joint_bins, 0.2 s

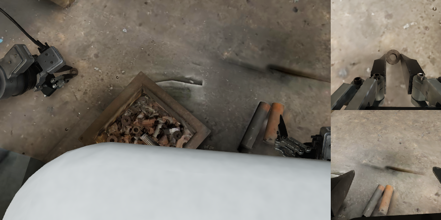R joints -114 73 29 123 12 -13 3, 306 -219 248, 82 10 -56, 13 -99 1, 101. L joints 52 -45 18 -64 -22 6 27, 409 267 15, 37 -44 -82, -77 -64 0, 19. Camera 83 19 1197, 21 2 -98, 9 -100 0

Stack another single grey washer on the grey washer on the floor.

128 128 128 128 128 128 128 255 128 128 128 129 128 127 128 81
